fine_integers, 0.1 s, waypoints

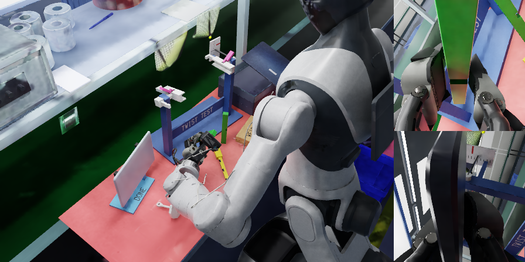R 270 -261 256, 95 4 32, 32 -6 -94, 9. L 330 188 188, 48 -88 -3, -65 -33 -68, 18. Camera -311 890 1140, 49 -52 -69, -73 -69 0
27001,-26145,25567,-10219,9123,-13752,872,33049,18816,18756,12865,-16677,20212,1821

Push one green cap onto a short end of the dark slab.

26071,-25617,27480,-10101,8386,-13701,0,32606,18994,19348,12100,-17251,20487,377
